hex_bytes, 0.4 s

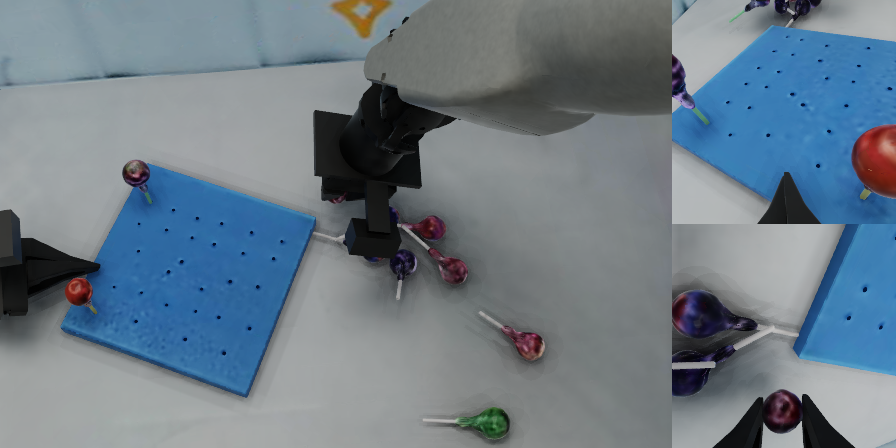R 2 719 403, -31 95 4, -95 -31 -4, 23. L -249 743 328, 88 43 22, 18 14 -97, 0. Camera 770, 0 89 45, 100 0 0

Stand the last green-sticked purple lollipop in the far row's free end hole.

8879537B87868D6B59E868008047FF800800800FFF
